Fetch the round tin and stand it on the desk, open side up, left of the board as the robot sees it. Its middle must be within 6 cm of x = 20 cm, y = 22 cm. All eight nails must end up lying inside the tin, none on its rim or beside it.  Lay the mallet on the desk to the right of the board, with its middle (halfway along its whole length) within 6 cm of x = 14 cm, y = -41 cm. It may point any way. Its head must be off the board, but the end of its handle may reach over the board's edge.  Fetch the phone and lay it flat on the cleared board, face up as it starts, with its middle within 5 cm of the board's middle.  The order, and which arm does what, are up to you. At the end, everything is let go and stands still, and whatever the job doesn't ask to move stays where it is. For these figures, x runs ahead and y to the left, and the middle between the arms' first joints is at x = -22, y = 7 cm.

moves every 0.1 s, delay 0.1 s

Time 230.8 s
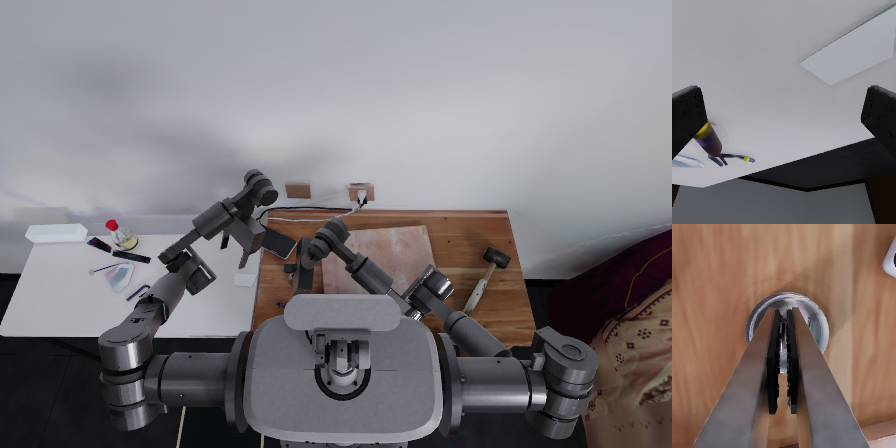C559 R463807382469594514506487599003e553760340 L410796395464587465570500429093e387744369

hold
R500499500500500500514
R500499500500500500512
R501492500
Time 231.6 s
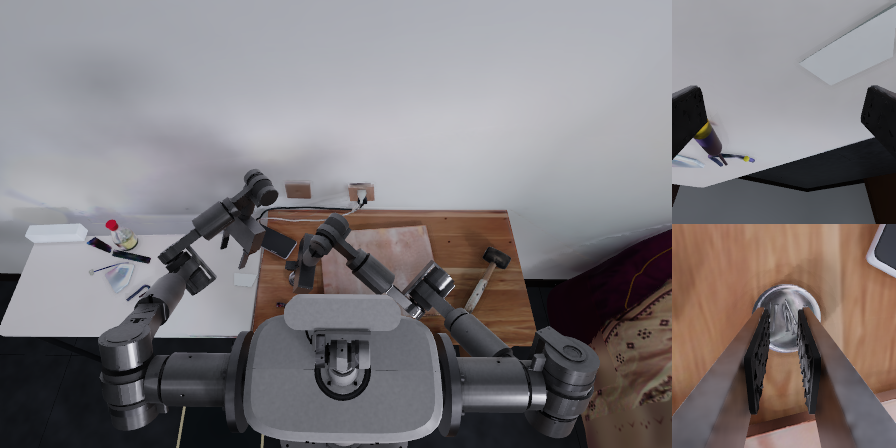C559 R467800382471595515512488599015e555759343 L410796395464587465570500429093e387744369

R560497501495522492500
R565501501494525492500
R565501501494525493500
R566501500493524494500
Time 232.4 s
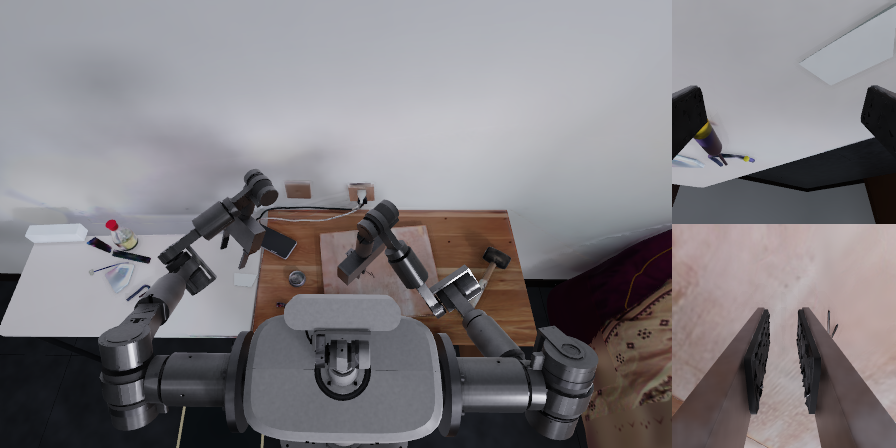C559 R520798382498600505573498568015e572766346 L410796395464587465570500429093e387744369

R528510500496510499500e521505503
R514510500498504499500
R503510500
R500506500
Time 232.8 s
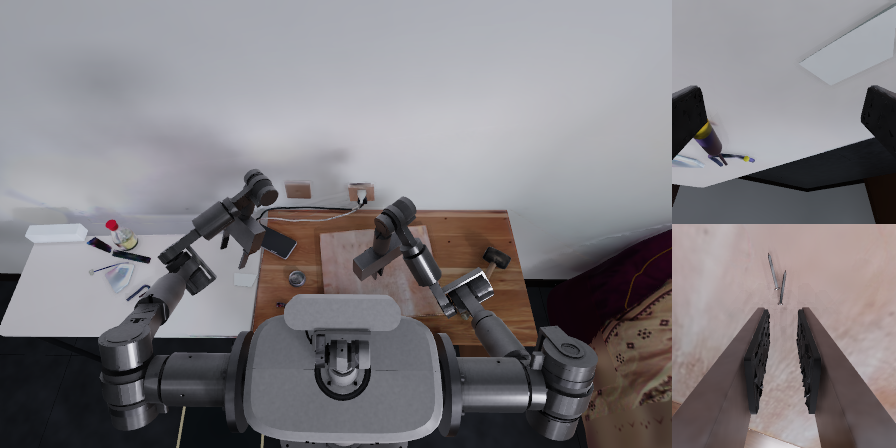C559 R531801382501600501582499558015e580768346 L410796395464587465570500429093e387744369

hold
hold
hold
R501502499
R501505499
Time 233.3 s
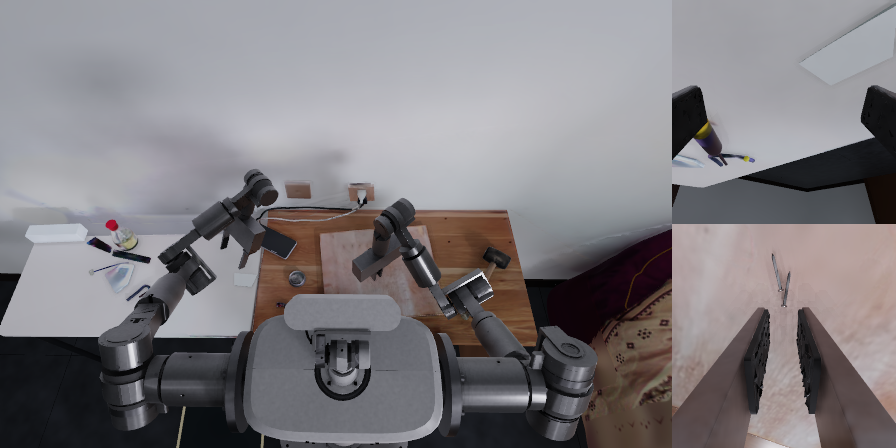C559 R530803382501600500582499558015e580769346 L410796395464587465570500429093e387744369

R501512499
R500517499
R500513499
R501507500
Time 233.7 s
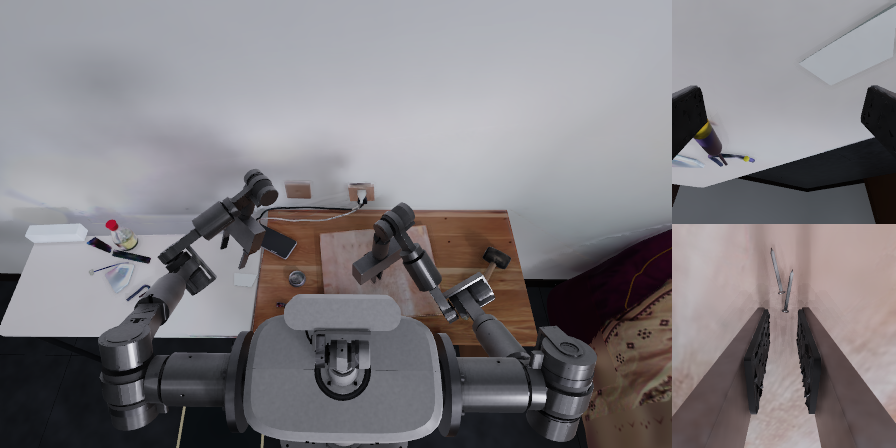C559 R530807381501600500582499558015e581771344 L410796395464587465570500429093e387744369

R500503501500500501485
R500501500500500500485
hold
Re504499503
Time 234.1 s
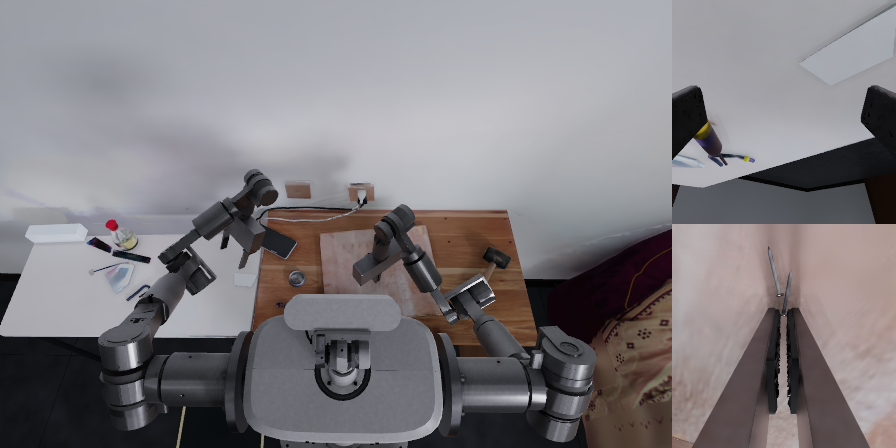C559 R531809382500600501582499558003e582771343 L410796395464587465570500429093e387744369

Re504499503
R500494500
R500487500
R501485500
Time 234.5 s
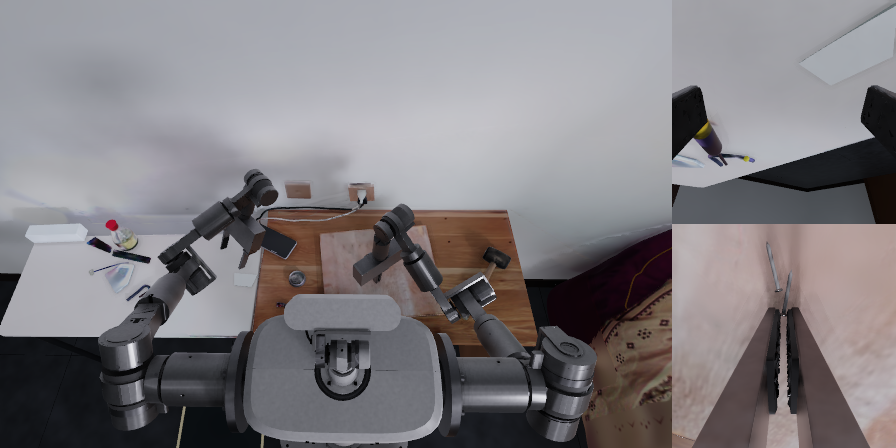C559 R531808381501600500582499558003e582771344 L410796395464587465570500429093e387744369

R500485501
R499491500
R500498500
hold
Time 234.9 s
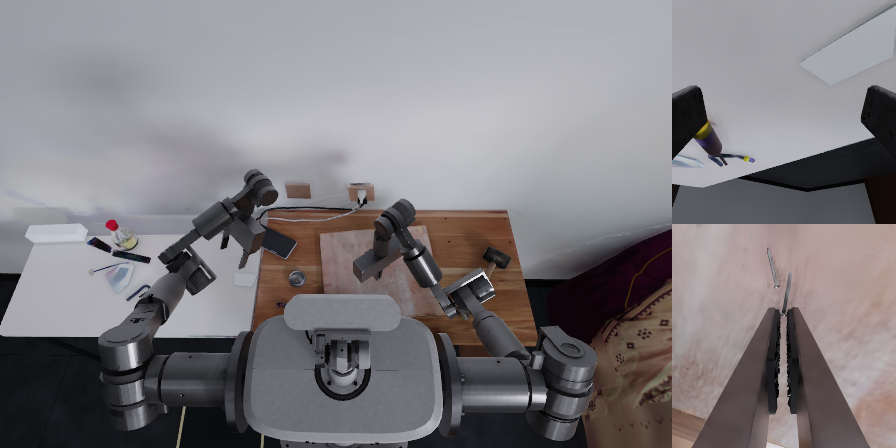C559 R531803382501600500582499558003e581769346 L410796395464587465570500429093e387744369

hold
R494499500500499501498
R488500500501497501498
R468500501503493503498
R450500501505489505498
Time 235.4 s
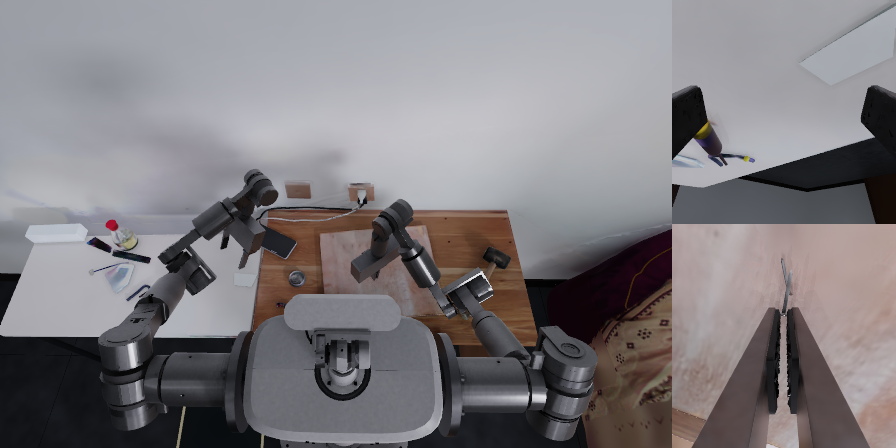C559 R527803382499600502580500560003e579768346 L410796395464587465570500429093e387744369

R440499500506486506498
R437499500505485506498
R434499501505485506498
R435499501505485507498
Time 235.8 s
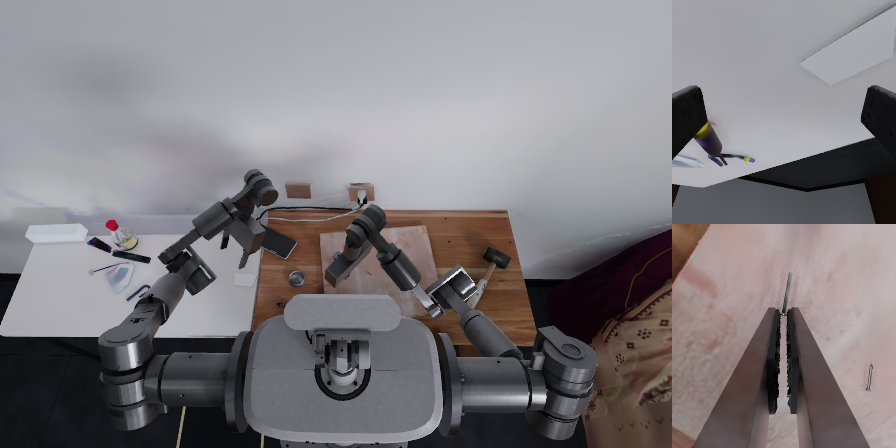C559 R501803383490599509566500575003e567764345 L410796395464587465570500429093e387744369

R436500500504485507498
R437501500504486507498e476483502
R454506500503490505498e485489501
R470512500502493503498
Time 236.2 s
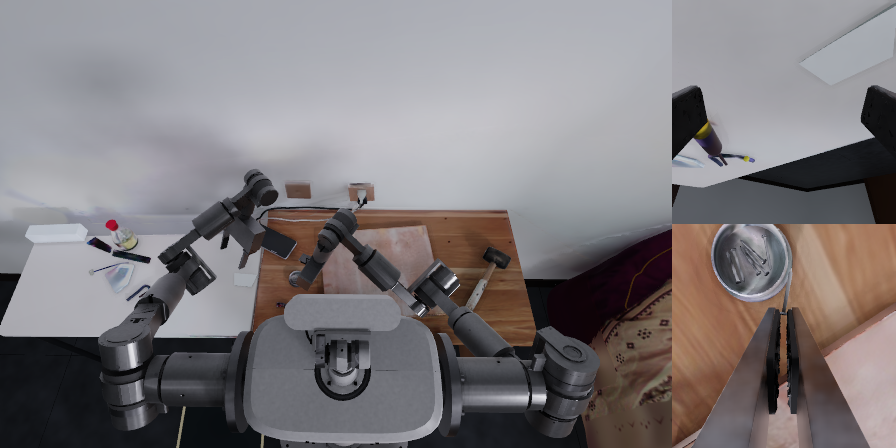C559 R474804383478597511548501588003e557759345 L410796395464587465570500429093e387744369

R486511500501497502498
R497507500
R500504500
hold
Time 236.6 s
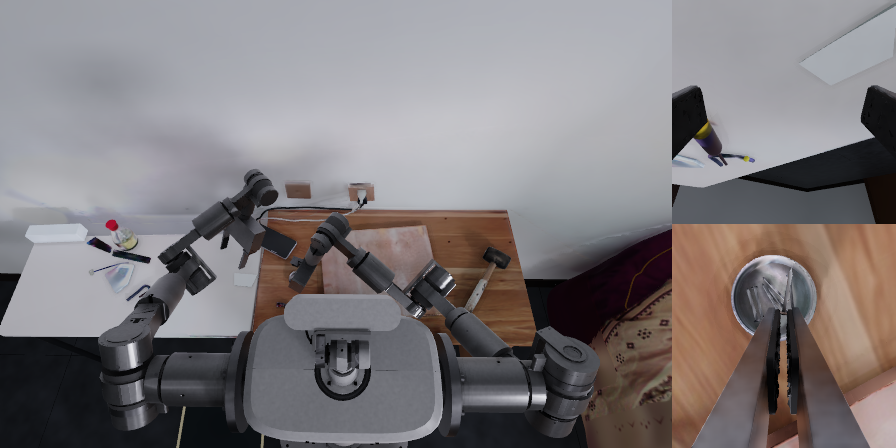C559 R469807383475596512544501590003e554758344 L410796395464587465570500429093e387744369

hold
hold
R500500500500500500514
R500499500500500500512
R501491500
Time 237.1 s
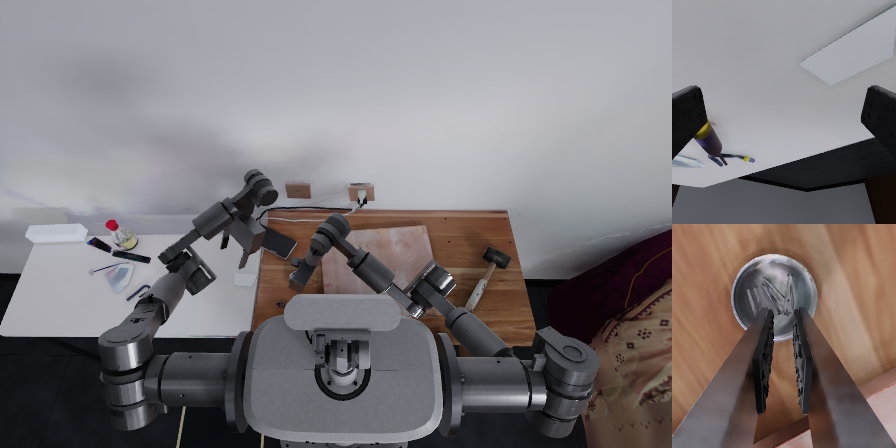C559 R469807383475596512544500590013e555758344 L410796395464587465570500429093e387744369

R502483500
R517478501499502498500
R532476502498504496500
R550487504497507493500
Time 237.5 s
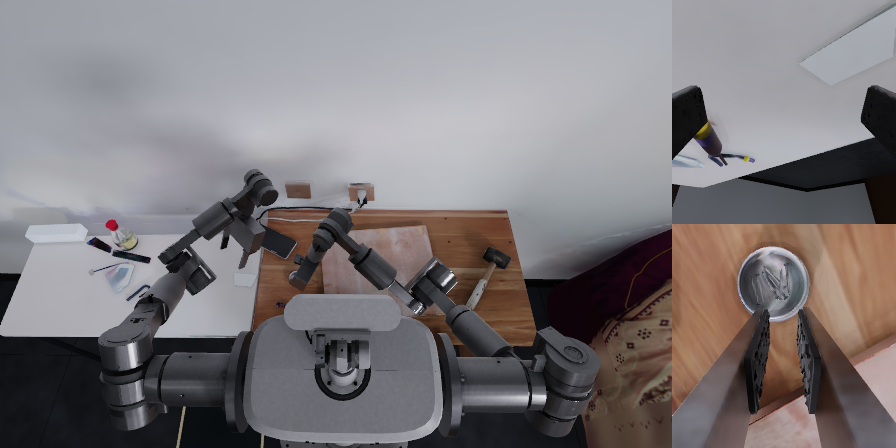C559 R474800383477597511545501589015e556757346 L410796395464587465570500429093e387744369

R563497504496508492500
R569500504495509492500
R569501504495509492500
R567501504495509492500
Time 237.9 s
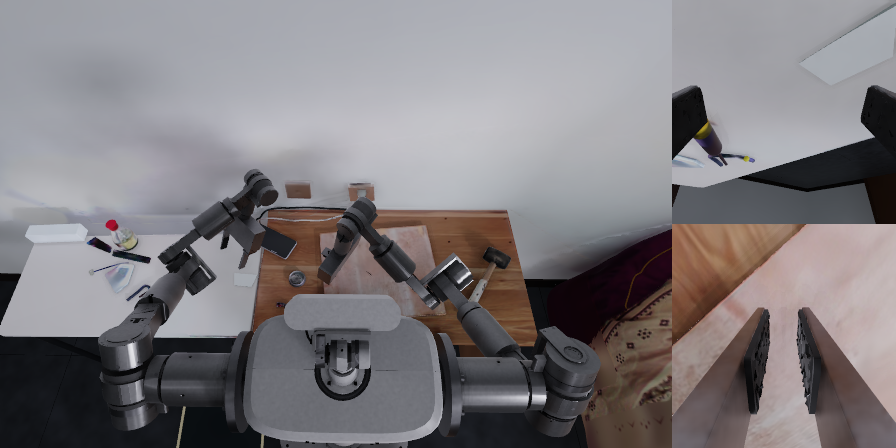C559 R500798384490599507556500583015e567759350 L410796395464587465570500429093e387744369

R566500504495509492500
R549504503496506495500
R532509502498504497500
R516510501499502498500
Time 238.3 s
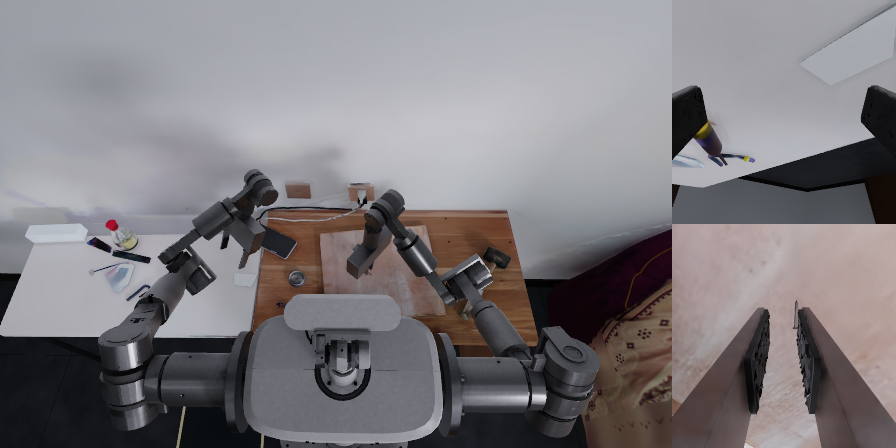C559 R524799386499600501565500576015e580762353 L410796395464587465570500429093e387744369

R505511500
R500506500
hold
hold
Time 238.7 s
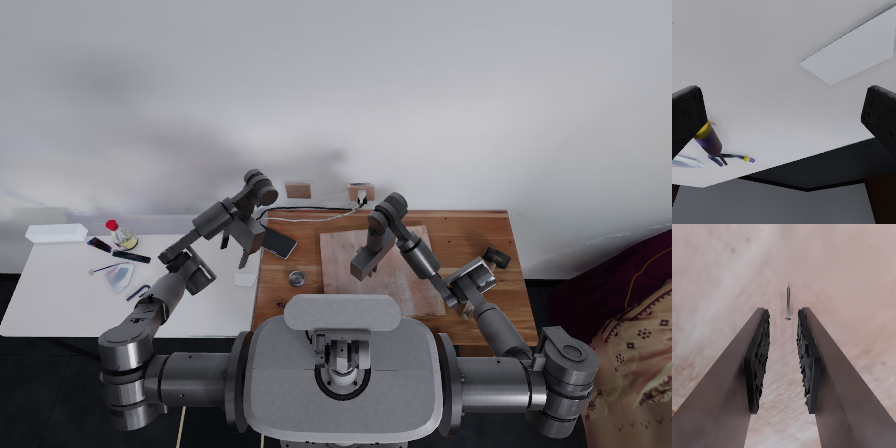C559 R526802385500600500566500576015e582764352 L410796395464587465570500429093e387744369

hold
R501503501
R501506503
R501511502
R501516500
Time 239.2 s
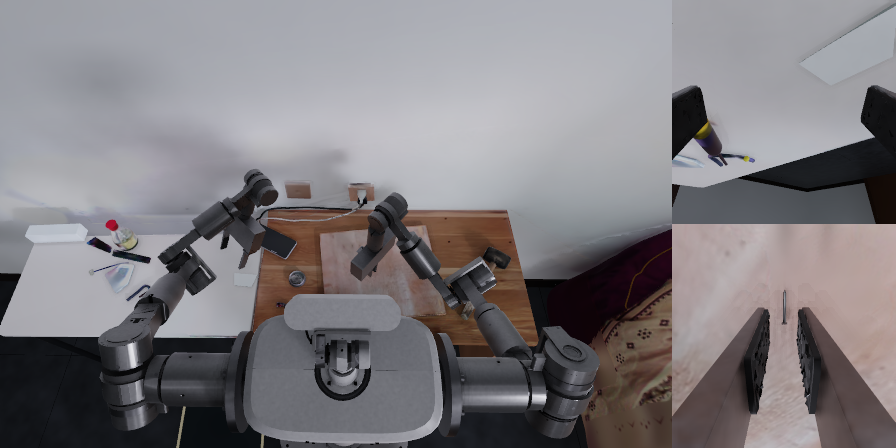C559 R526804386500600500565500576015e582764351 L410796395464587465570500429093e387744369

R501513500
R500508500
R500504500500500500485
R500501500500500500485
